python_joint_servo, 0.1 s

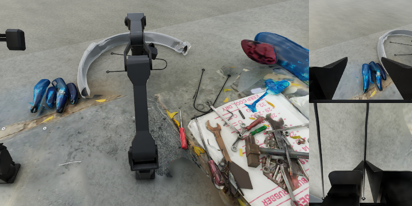R joints 3 142 130 -79 0 92, 471 -203 36, -3 0 -100, -100 -1 3, 2. L joints 0 71 74 -45 0 1, 353 229 268, 74 0 -67, -1 -100 -1, 86. Camera -243 -249 674, 62 -3 -78, -3 -100 1
right.servo_j([0.058, 2.486, 2.264, -1.386, -0.003, 1.614])
right.gripper.move(0.002)
left.servo_j([-0.003, 1.243, 1.288, -0.786, -0.003, 0.013])
left.gripper.move(0.086)

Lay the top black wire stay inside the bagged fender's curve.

right.servo_j([0.059, 2.475, 2.224, -1.353, -0.001, 1.613])
right.gripper.move(0.000)
